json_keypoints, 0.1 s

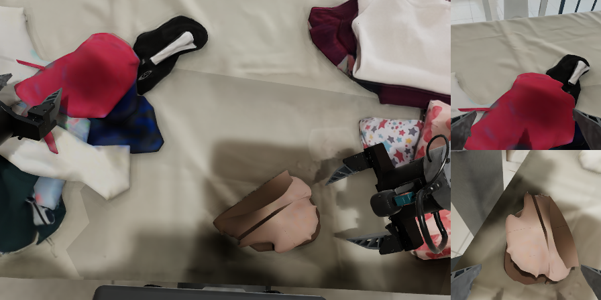R 184 -171 154, -15 60 -79, 92 38 12, 82. L 343 295 171, 76 -22 -61, -25 -97 4, 83. Camera 96 -5 833, 24 1 -97, 5 -100 0
{"right": {"points": [201.4, -242.3, 249.0, 137.1, -190.2, 148.3, 230.5, -151.5, 160.1]}, "left": {"points": [251.4, 321.8, 243.7, 329.8, 245.5, 172.5, 355.7, 344.7, 168.7]}}

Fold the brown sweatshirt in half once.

{"right": {"points": [211.8, -244.3, 252.2, 146.2, -195.2, 150.5, 239.6, -154.4, 161.7]}}
